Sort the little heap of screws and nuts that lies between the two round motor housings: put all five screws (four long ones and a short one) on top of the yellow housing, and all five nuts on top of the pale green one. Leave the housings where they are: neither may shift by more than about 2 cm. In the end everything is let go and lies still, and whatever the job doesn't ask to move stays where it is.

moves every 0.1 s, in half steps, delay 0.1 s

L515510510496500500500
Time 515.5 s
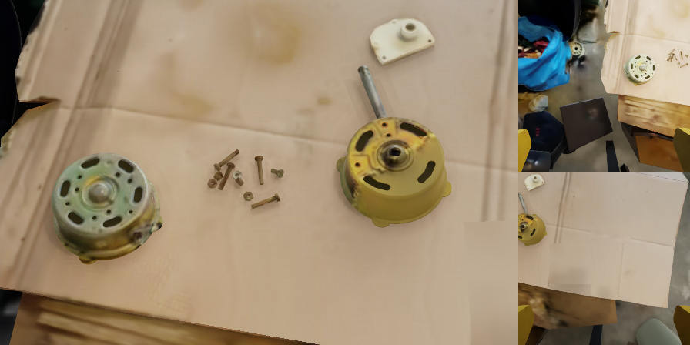C559 R568601320501589546600501498094 L432598325503588548600498497094

L530520519494498499500
L554540538488496499495
L569554551484490498495
L587556573482484498492
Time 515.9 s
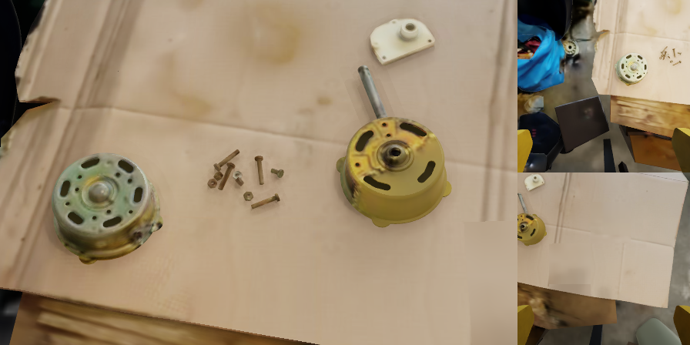C559 R568601320501589546600501498094 L441603330506590543600497493090

L598552587484480496492
L599556591486478497492
L598560587486478497492
L589570574480478498492
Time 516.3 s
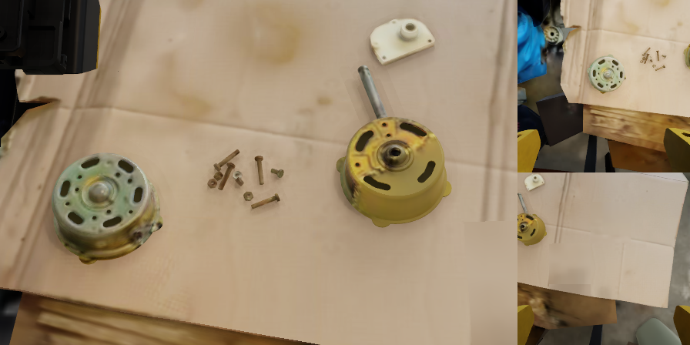C559 R568601320501589546600501498094 L459616342505595530600496497078

L586576565478480500492
L579578556478482502492
L577576554480484500492
L569576553482486500492
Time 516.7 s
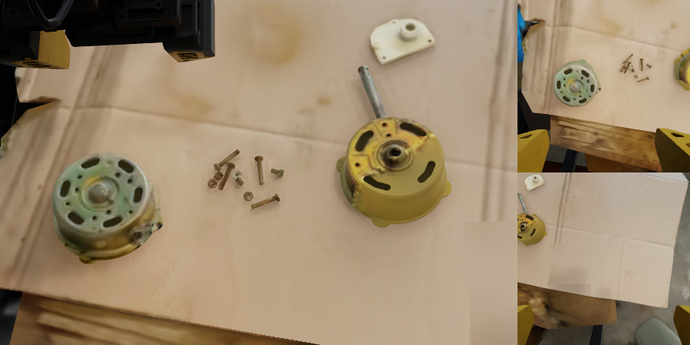C559 R568601320501589546600501498094 L474631352502599515600497503067

L565578549484486500492
L558582540484488498492
L553582534484490498492
L527582527486488497492
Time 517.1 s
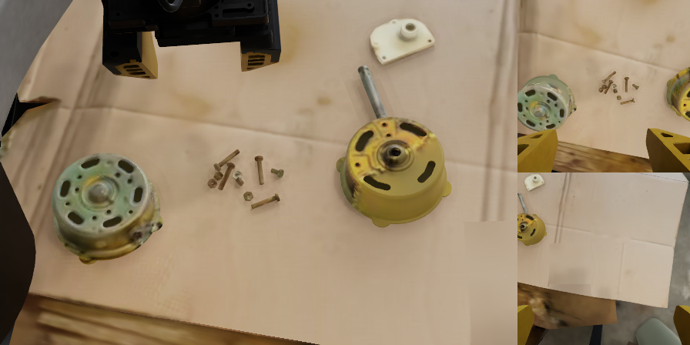C559 R568601320501589546600501498094 L482646360499600505600501508055

L508582523488488497492
L511576509492492497492
L521576496492498499492
L517568490492500499492
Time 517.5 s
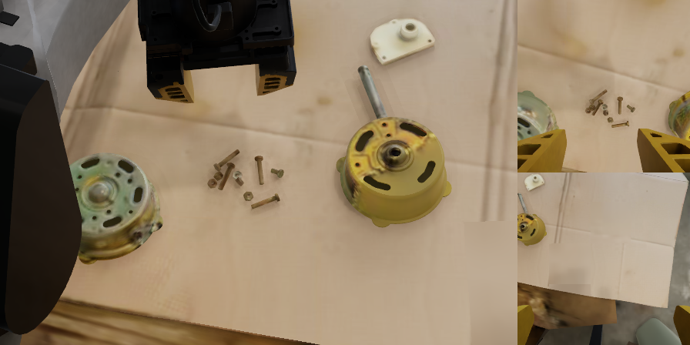C559 R568601320501589546600501498094 L484657362499600502599501511043

L513556491492500499492
L513536491494500499492
L511524493496498500492
L509518495496498498492
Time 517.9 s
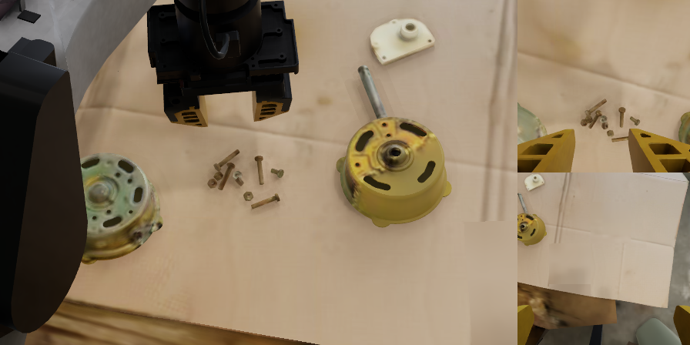C559 R568601320501589546600501498094 L485662361499600500599501510031

L508516497496498498492
L508514499498498498492
L508514499498498498492
L506514499498498500492
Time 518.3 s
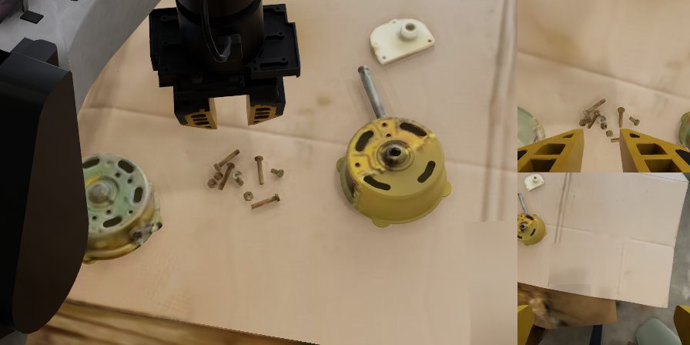C559 R568601320501589546600501498094 L485662361499600500599501510020

L506514497496498500494
L506512497
L506512499
L508512499
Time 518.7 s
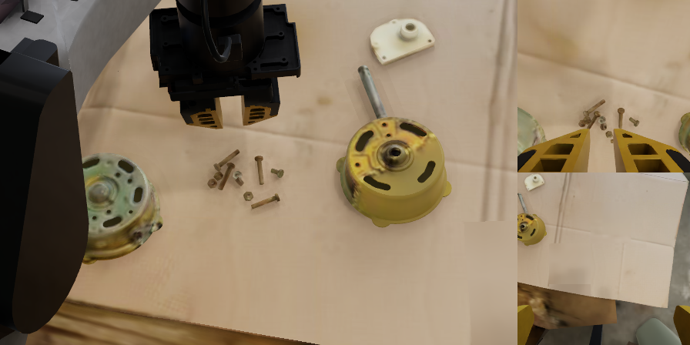C559 R568601320501589546600501498094 L485663361499600499599501510014

L508512499
L508512501
L508510501
L508510499
L508510501
L508510501
L514492501505498494500
L520472504511498493500
L524476501511498493500
L528476499513498491500
L516488502511496493500
L502500504507492495500
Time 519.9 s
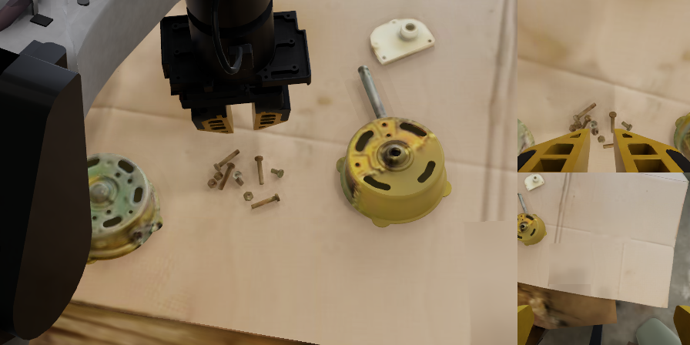C559 R568601320501589546600501498094 L487664361500600502599500510014

L504520498500496498500
L513536491496500500500
L515530492
L513528491
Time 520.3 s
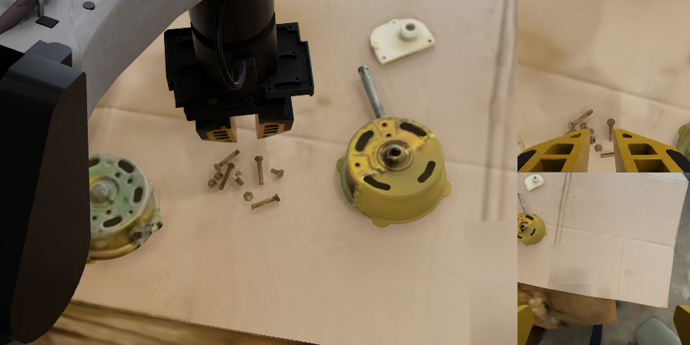C559 R568601320501589546600501498094 L488667360500600503599500511014

L511524491
L509520493
L507518495
L506516497
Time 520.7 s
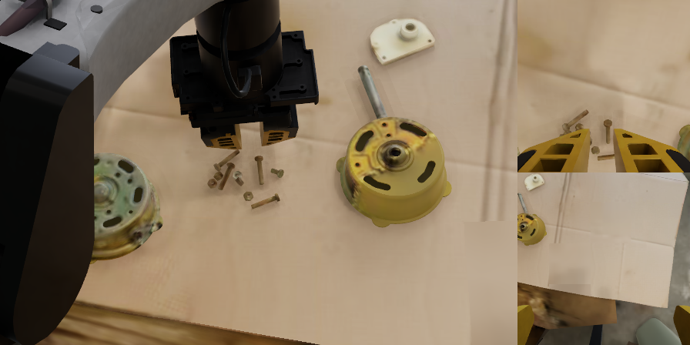C559 R568601320501589546600501498094 L488668360500600502599500510014

L506516497
L506516497
L506516497
L506516497
L506514497
L504512496
L502506498
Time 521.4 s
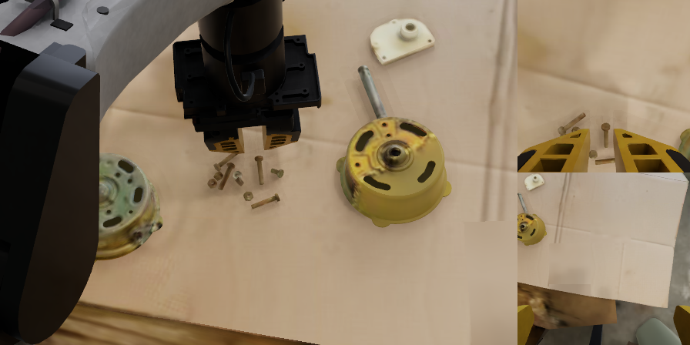C559 R568601320501589546600501498094 L489670360500600501599500511014

hold
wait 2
L504512500
L506520501498500502500
L504526496
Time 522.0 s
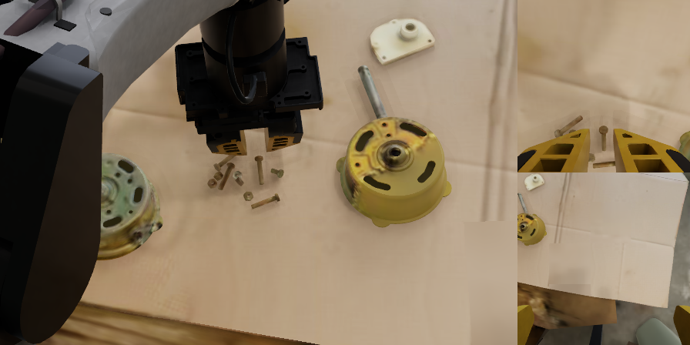C559 R568601320501589546600501498094 L489671360500600501599500511014

L502524496496500504500
L500512498
L498508500
L498500500500500500495
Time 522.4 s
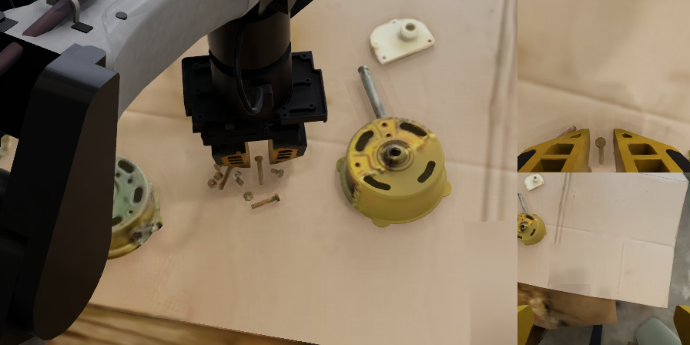C559 R568601320501589546600501498094 L489674359499600499599501511014

L500492502502500500495
L498494502500500500495
L498498500500500502495
L498498500500500502495
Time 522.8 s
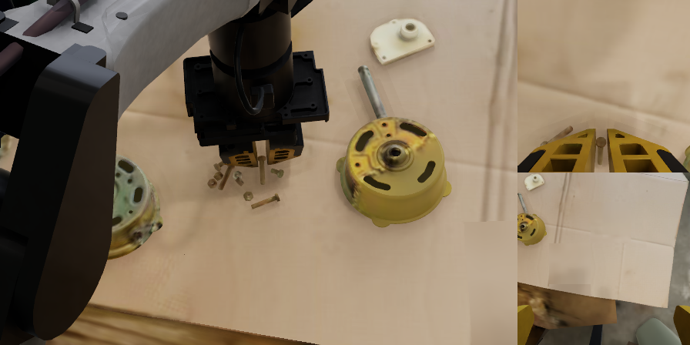C559 R568601320501589546600501498094 L490674359501600499599500511005

L496498502
L496498502
L498496502
L498498502500500502506
L498498502
L498496502
L498496502
L498498502
L498496502
L498498502
L498498502
L498496502
L503452512510500497500
L508408523521500492500
L512380523523500490500
L516352524525498489500
L544354523528490485500
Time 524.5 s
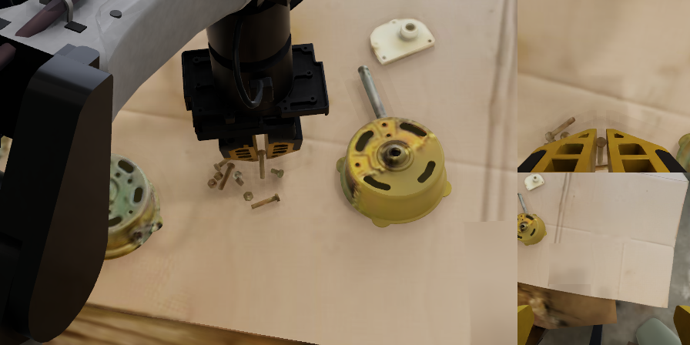C559 R568601320501589546600501498094 L490667360502600501599498511005

L571372517528482483500
L581420496520476486500
L577458480511472487500
L564472485512472485500
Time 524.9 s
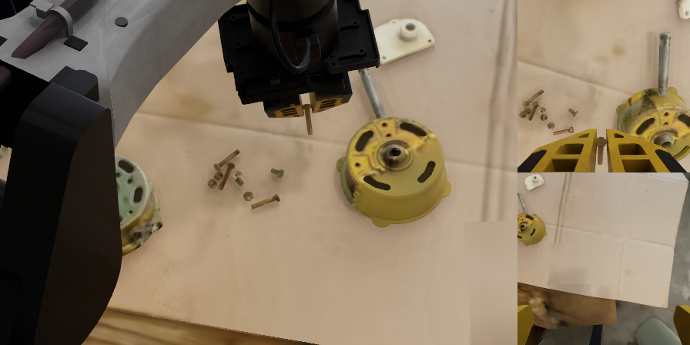C559 R568601320501589546600501498094 L503658359507599510598492518005

L555472496514472483500
L522476504511476487500
L498478516509478491500
L495498506504488496500
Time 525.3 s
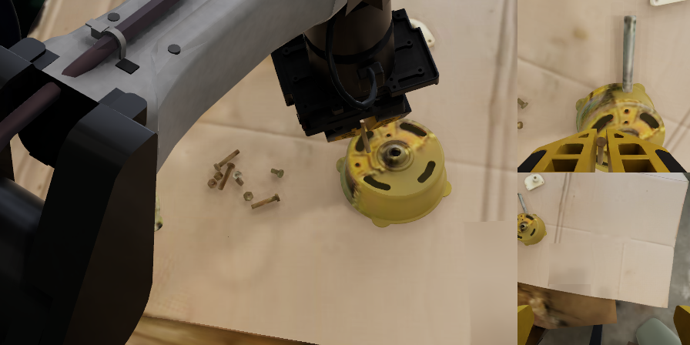C559 R568601320501589546600501498094 L509662358509599513595487529005

L509516495500496500500
L507514491
L504508496
L502506498
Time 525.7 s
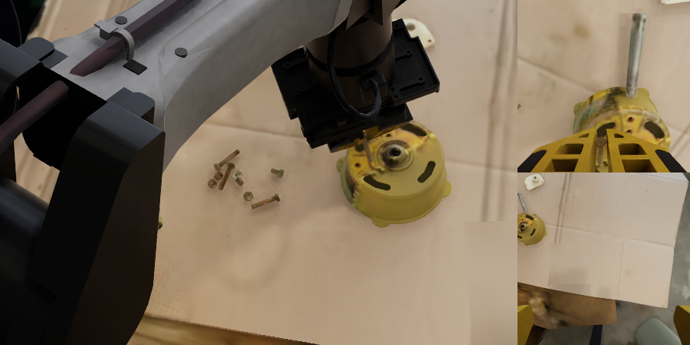C559 R568601320501589546600501498094 L510665358510599514594487531005

hold
hold
hold
L500490502502502500514
